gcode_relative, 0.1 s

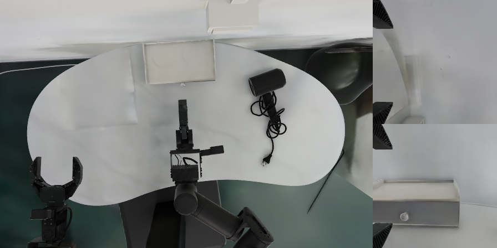R 484 -175 110, 95 -7 -29, -29 2 -96, 108. L 374 235 207, 96 -12 -25, -13 -99 -4, 108. Camera 570 -206 1166, -16 3 -99, -12 -99 -1

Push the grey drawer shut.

T1 G91 G1 X0.4 Y0.0 Z0.3
